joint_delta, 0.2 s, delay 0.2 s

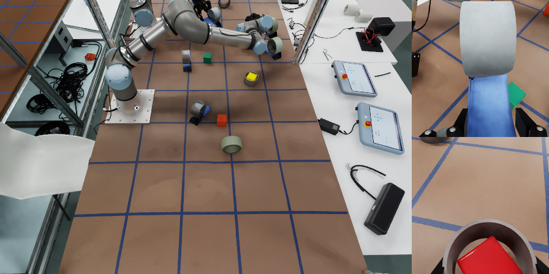R joints 109 -28 50 -114 -48 -86, 708 191 47, -18 64 -74, 96 26 0, 81. L joints -80 -77 -142 -29 51 53, 434 142 206, 40 -56 -72, -79 -62 4, 54. Camera 430 -1154 989, -1 50 -86, 100 0 -1

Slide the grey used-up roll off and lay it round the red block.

R499514503483499499465 L500500500500500500460
